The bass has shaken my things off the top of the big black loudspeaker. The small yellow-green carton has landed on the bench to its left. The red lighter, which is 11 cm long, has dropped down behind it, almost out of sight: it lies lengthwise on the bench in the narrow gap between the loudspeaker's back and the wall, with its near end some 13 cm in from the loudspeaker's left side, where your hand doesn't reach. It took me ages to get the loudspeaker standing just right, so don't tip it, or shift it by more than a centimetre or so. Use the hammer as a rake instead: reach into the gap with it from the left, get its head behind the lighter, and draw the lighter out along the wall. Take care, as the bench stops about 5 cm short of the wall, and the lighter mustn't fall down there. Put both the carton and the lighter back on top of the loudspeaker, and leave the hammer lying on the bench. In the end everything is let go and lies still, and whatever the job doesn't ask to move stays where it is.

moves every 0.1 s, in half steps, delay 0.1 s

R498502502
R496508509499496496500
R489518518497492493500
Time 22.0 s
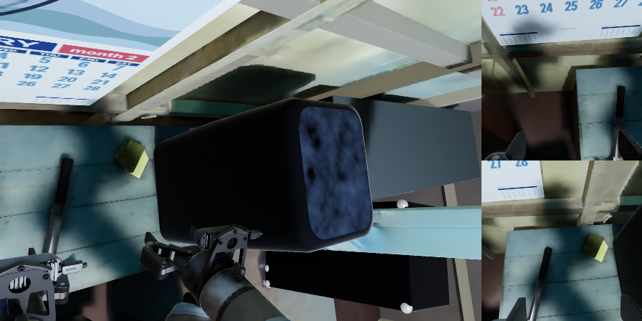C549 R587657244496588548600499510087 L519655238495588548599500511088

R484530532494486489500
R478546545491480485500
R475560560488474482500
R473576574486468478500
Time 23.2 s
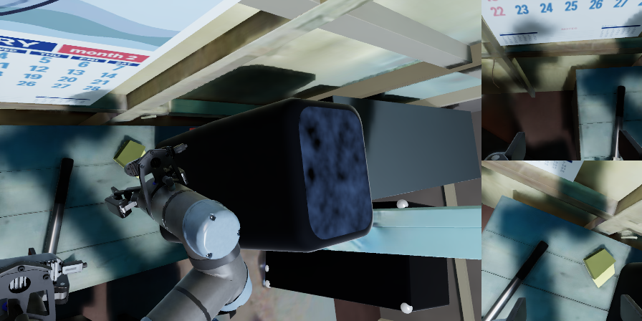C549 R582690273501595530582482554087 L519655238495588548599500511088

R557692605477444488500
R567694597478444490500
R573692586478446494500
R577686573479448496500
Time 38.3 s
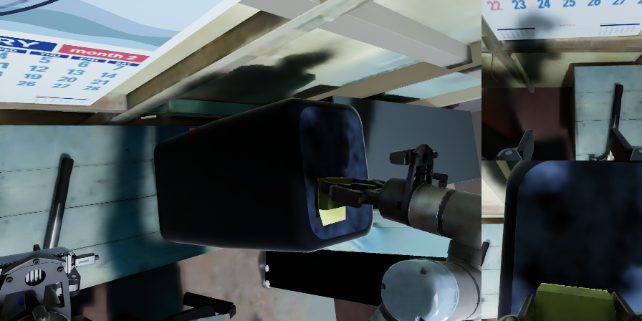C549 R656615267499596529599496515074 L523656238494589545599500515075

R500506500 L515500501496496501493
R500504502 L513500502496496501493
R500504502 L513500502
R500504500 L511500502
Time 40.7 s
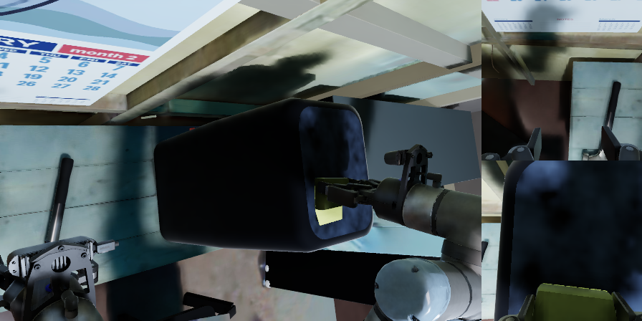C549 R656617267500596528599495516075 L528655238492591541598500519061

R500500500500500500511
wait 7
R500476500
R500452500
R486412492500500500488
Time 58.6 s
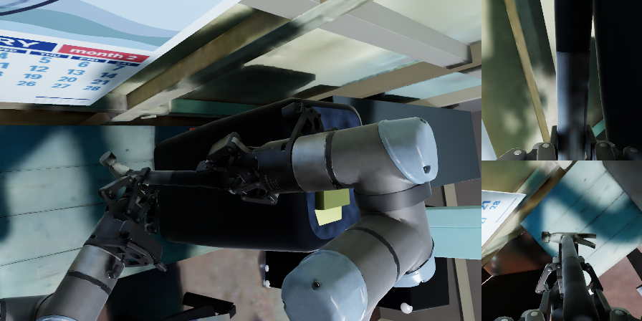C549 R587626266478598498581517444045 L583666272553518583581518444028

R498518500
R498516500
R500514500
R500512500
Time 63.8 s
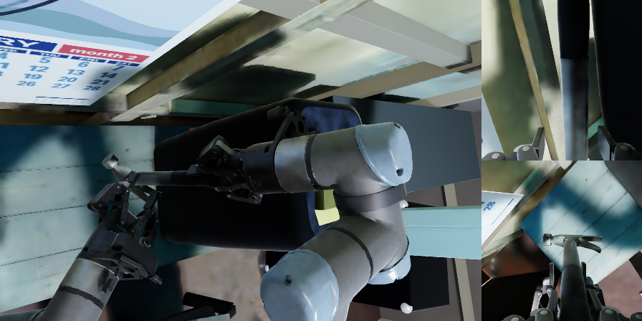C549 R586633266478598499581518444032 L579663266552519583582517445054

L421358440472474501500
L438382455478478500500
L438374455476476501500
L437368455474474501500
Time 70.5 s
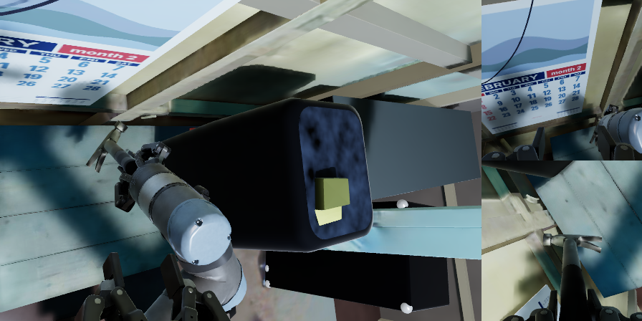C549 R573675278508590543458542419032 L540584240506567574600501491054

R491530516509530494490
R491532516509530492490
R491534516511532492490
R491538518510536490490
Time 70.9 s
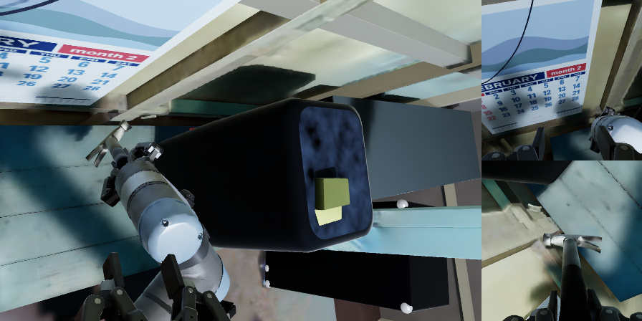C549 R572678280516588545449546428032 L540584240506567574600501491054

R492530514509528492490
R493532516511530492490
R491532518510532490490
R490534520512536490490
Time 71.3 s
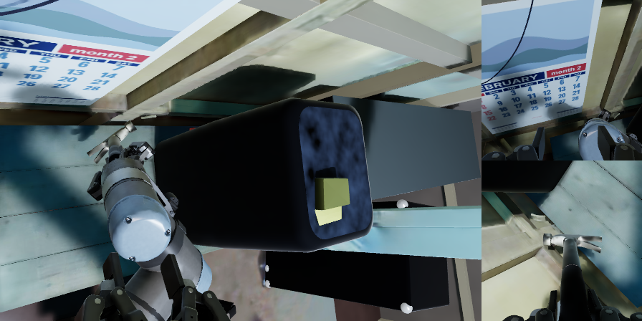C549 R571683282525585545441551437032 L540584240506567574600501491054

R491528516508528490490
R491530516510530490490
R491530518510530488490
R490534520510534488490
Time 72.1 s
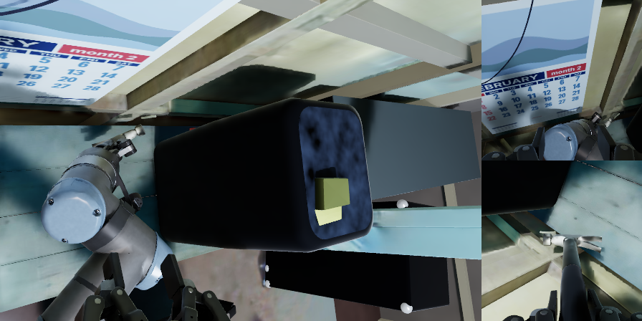C549 R569690286544579542433560458032 L540584240506567574600501491054

R491526518508528488490
R491528518508528486490
R491528518508528486490
R491530518505530485490
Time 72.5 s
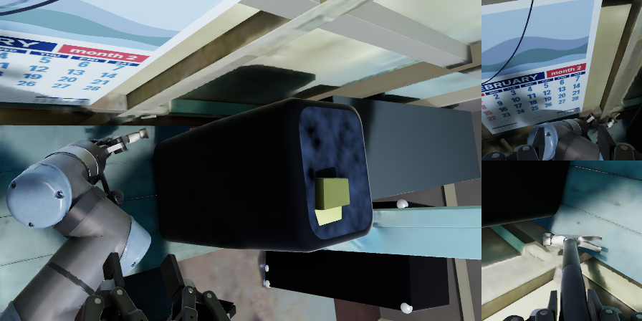C549 R568693288552576539431565467032 L540584240506567574600501491054

R491528518505528485490
R491526518505526485490
R493524518504524487490
R493524516504524487490
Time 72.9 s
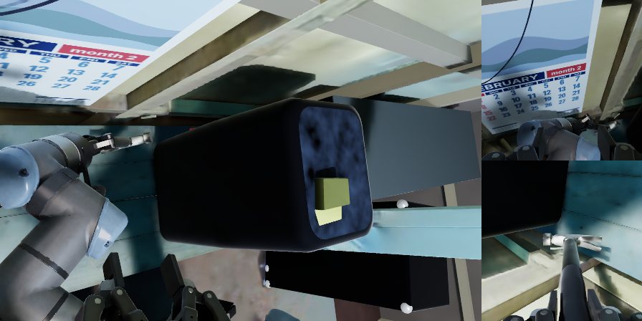C549 R567697290562571533432570478032 L540584240506567574600501491054

R495522515504522487490
R496520513504520487490
R496518513502518489490
R498514511502514491490
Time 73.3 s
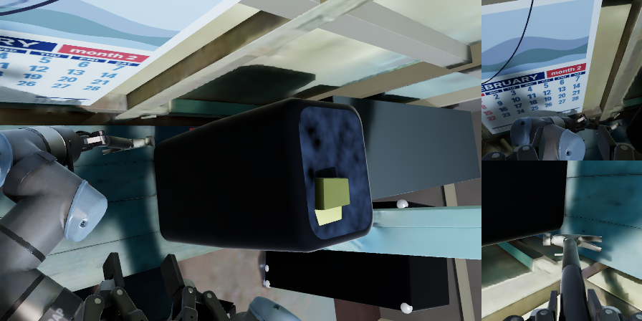C549 R566699292568568529434573484032 L540584240506567574600501491054

R500512508501512494490
R500512508501512494490
R500512508501512494490
R500510508501512494490
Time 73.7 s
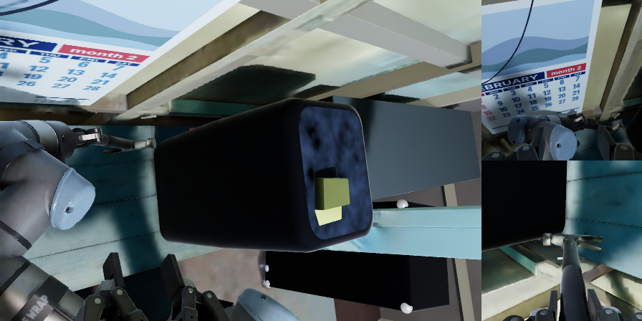C549 R565701293571565525435575489032 L540584240506567574600501491054

R500510508501512494490
R499510506501510494490
R499510506501510494490
R499508504501508494490
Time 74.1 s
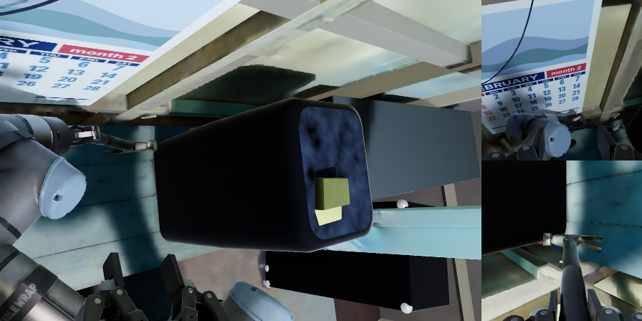C549 R565702293574564523436577491032 L540584240506567574600501491054

R501508504501508496490
R501506504501506496490
R501506504501506496490
R501506504501506496490
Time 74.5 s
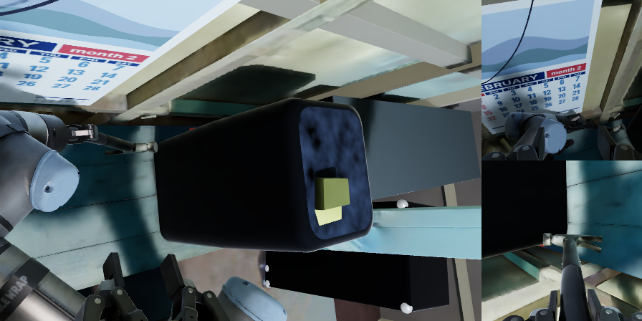C549 R565703294576562521438578494032 L540584240506567574600501491054

R501506504501506496490
R501506506499506496490
R501506506499506496490
R501508506499506496490
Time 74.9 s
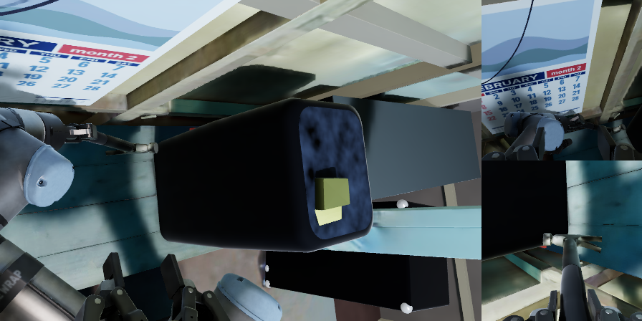C549 R564704295577561519439579496032 L540584240506567574600501491054

R501508504501508496490
R501506504501506496490
R500504502
hold
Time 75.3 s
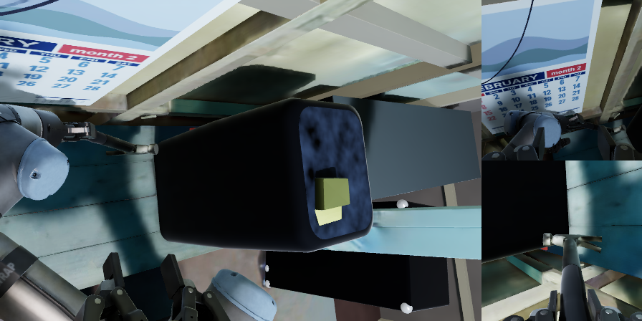C549 R564705295578560517440580497032 L540584240506567574600501491054

hold
hold
hold
hold
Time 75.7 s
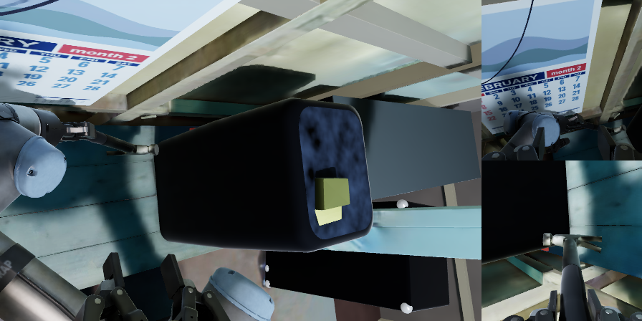C549 R564705295579559517440580498032 L540584240506567574600501491054

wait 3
R501508508499496496490
R503516514498494490490
R504524520497490484490
R505532526498486478490
R505534528497484476490
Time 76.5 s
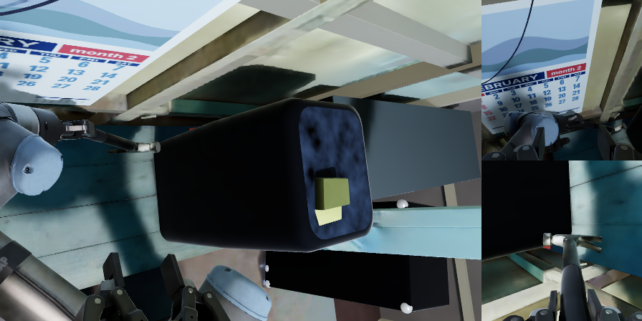C549 R565706297581556518443582497032 L540584240506567574600501491054

R503536528497484474490
R505538528497484474490
R509538525497486474490
R513540524499488474490
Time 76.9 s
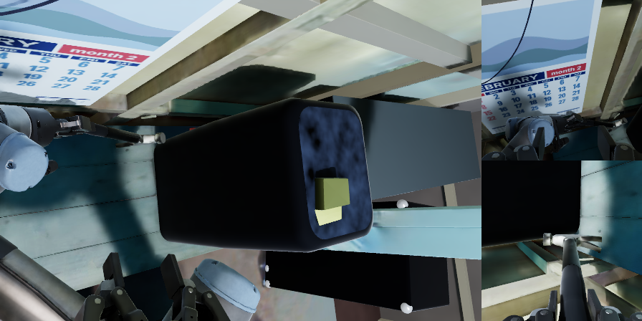C549 R566711301585547523454588492032 L540584240506567574600501491054

R515540524499488474490
R514536522499490476490
R518536519500492478490
R523534516502494479490
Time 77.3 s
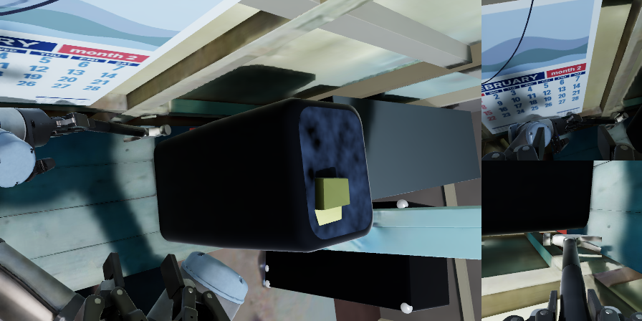C549 R568715303589538527464593490032 L540584240506567574600501491054

R527534513503496481490
R531534512503496481490
R533534512503498481490
R533534512503498481490
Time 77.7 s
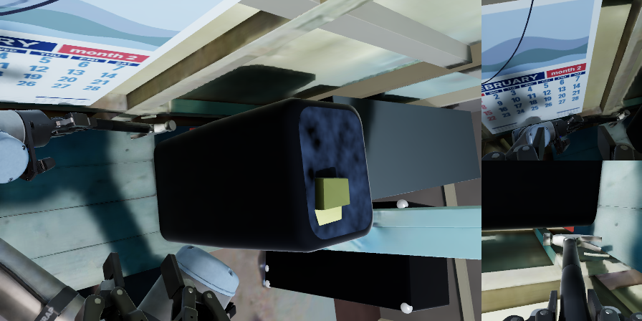C549 R571719305591530529471595490032 L540584240506567574600501491054

R528528509503498483490
R530524509503498485490
R534522508502498487490
R538522507502500489490
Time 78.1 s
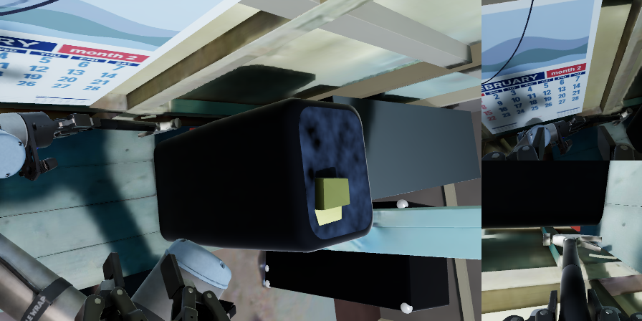C549 R574722306592524530477597491032 L540584240506567574600501491054

R542522508502500489490
R544522508502500489490
R544522508502500489490
R544520508502500487490
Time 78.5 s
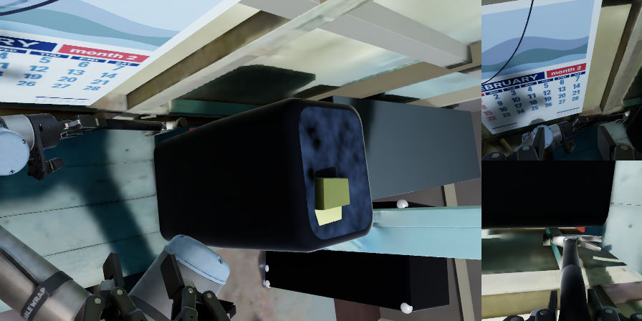C549 R579725307593520530482598492032 L540584240506567574600501491054

R536516505500500492490
R536514505500500492490
R538514505500500492490
R542514504500500492490
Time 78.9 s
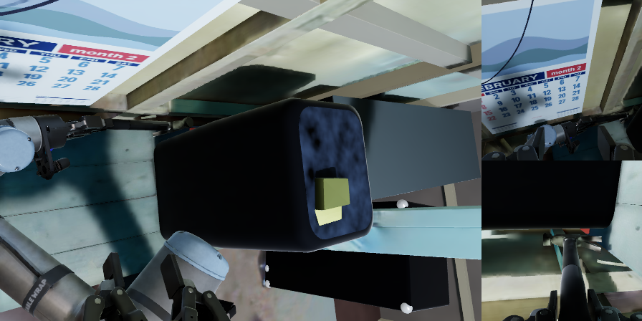C549 R584727309594516531486599493032 L540584240506567574600501491054

R544514506500500492490
R546514506501500494490
R548514505501500494490
R548514505501500494490
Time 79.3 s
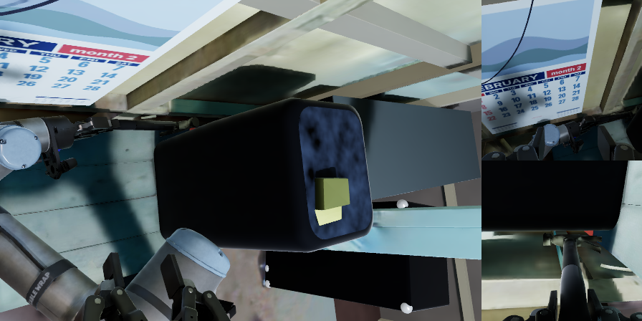C549 R589729309594513531489599493032 L540584240506567574600501491054

R542512504501500494490
R542510504
R544508506
R546506506501500496490
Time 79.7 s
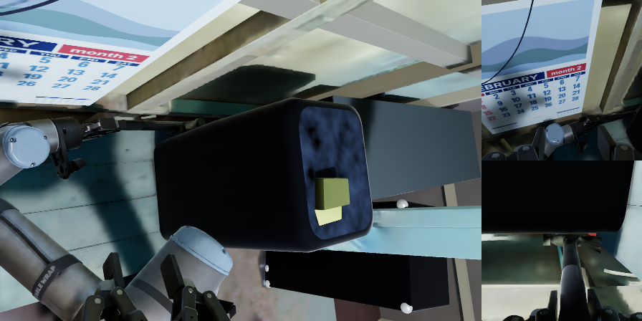C549 R594730310595511531491599493032 L540584240506567574600501491054

R548506505
R548504505
R548504505
R548502507502500498490
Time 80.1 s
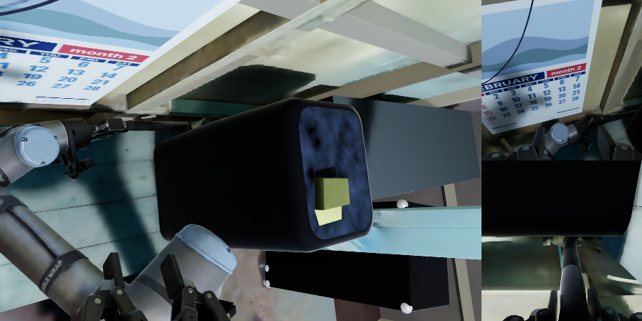C549 R599731311595509531493600494032 L540584240506567574600501491054

R544500506
R544500506
R544500506
R546500506502500498490
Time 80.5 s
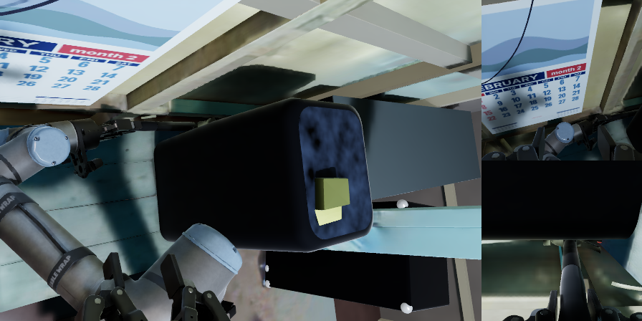C549 R605731312595508531494600494032 L540584240506567574600501491054

R548500505
R548500505
R550500505502502498490
R550500505
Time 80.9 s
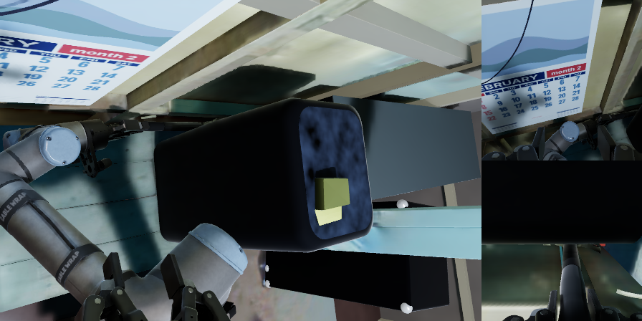C549 R611732313595507531495600494032 L540584240506567574600501491054

R544500506
R544500506
R544500506500500498490
R546500506
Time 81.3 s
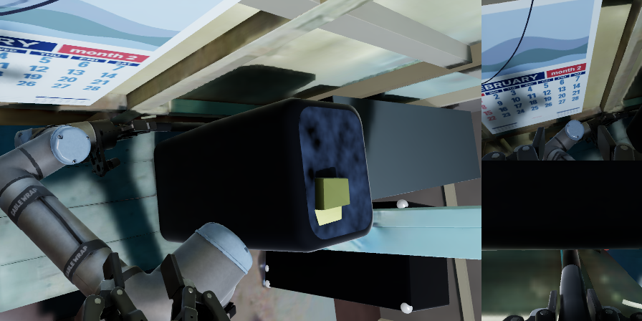C549 R616732313595506530495600495032 L540584240506567574600501491054

R548500505
R548500505502500498490
R550500505
R550500505
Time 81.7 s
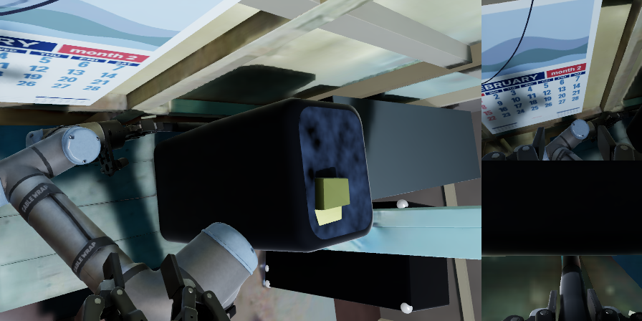C549 R622733314595505530496600495032 L540584240506567574600501491054

R544500506
R544500506500500498490
R544502506
R546502506500502498490
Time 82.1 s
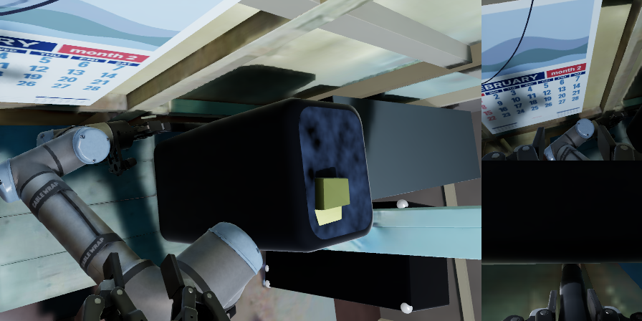C549 R627733315595505530497600495032 L540584240506567574600501491054

R548502507
R548502507502502498490
R546502506
R546506508501502496490
